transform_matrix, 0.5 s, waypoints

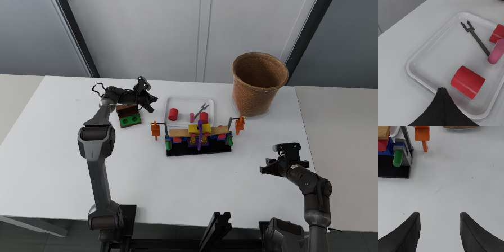R 227 -279 197, 66 14 -74, 20 -98 0, 42. L 541 211 132, 47 -65 -60, -82 -58 -2, 0. Camera -141 24 937, 56 2 -83, 6 -100 2
right matrix: 0.727 0.199 0.657 0.227 0.145 -0.980 0.137 -0.279 0.671 -0.005 -0.742 0.197; gripper: 0.042
left matrix: 0.332 -0.815 0.475 0.541 -0.499 -0.579 -0.645 0.211 0.801 -0.023 -0.599 0.132; gripper: 0.000

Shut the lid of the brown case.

right matrix: 0.727 0.199 0.657 0.227 0.145 -0.980 0.137 -0.279 0.671 -0.004 -0.741 0.197
left matrix: 0.520 -0.593 0.615 0.526 -0.394 -0.805 -0.443 0.423 0.758 -0.012 -0.653 0.111
